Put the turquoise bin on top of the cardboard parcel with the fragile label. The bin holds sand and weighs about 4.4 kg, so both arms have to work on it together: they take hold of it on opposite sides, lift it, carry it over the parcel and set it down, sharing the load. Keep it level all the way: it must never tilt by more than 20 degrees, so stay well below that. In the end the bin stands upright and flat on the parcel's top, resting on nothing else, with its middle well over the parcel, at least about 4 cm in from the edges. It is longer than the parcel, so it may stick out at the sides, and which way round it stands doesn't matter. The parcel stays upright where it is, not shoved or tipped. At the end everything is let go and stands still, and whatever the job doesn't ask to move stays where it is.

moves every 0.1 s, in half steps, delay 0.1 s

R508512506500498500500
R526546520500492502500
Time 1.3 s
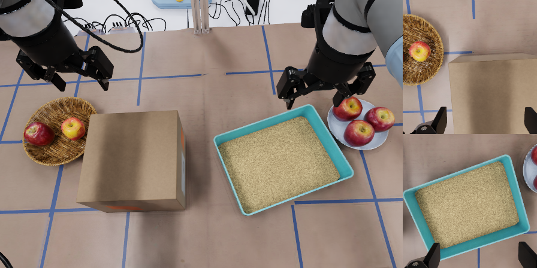C566 R549619317502600496600498500088 L435612328500600501600500496088

R556594540502484502500
R590646553502474504500
R622692555504466504500
R644722547504460504500
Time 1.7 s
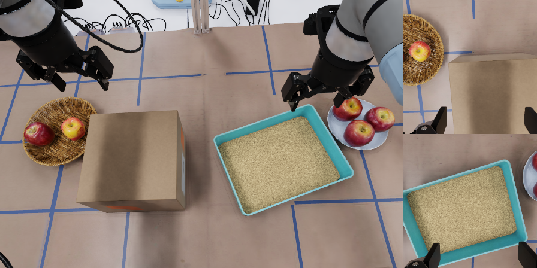C566 R555628321502600497600499506088 L435612328500600501600500496088

R618678531504468502500
R620680513504468502500
R616670497504470502500
R608660487504470502500
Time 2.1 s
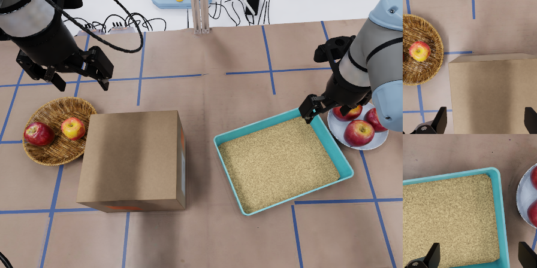C566 R570652325501600499598500520088 L435612328500600501600500496088

R588630483502476502500
R560590486502482502500
R536554490500490500500
R520528494
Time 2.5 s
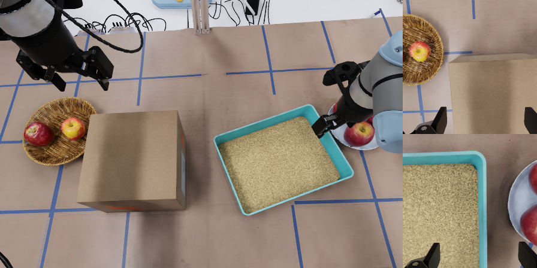C566 R581668324500600500595500530088 L435612328500600501600500496088

R510514496
R506506498
R504504498
R502502500
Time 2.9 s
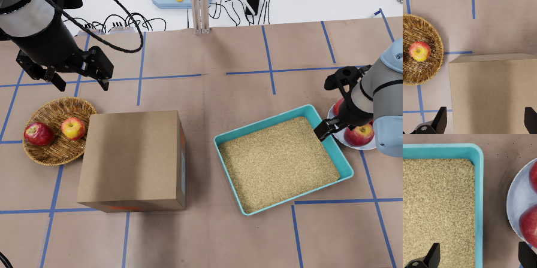C566 R583670323500600500595500532088 L435612328500600501600500496088

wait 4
L508504500
L530518502500496500500
L566538504500492500500
L608562503500486500500
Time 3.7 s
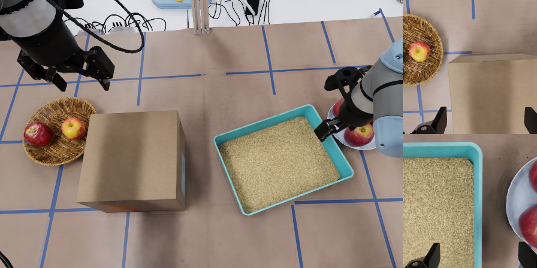C566 R583671323500600500595500532088 L436612328500600501600500497088

L650586497500480500500
L688608485500476500500
L720626467498472500500
L678600469498478500500
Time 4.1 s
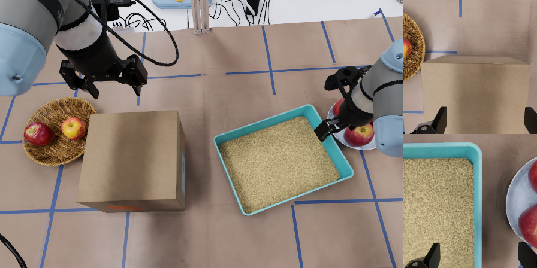C566 R583671323500600500595500532088 L453621328500600501600500504088

L690610451498476500500
L700616433500474500500
L715628411500472500500
L671604423500478500500
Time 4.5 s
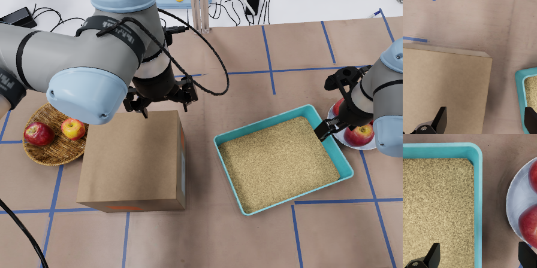C566 R583671323500600500595500532088 L476635322500600500599500515088

L669606409500476500500
L659602399500478500500
L653600393500478500500
L635590397498480500500
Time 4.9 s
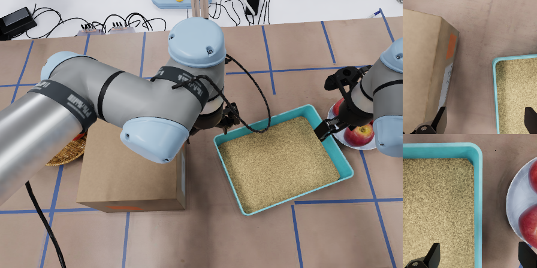C566 R583671323500600500595500532088 L498648312500600500597500525088

L603570417498484500500
L568548444500490500500
L540528466
L520516482
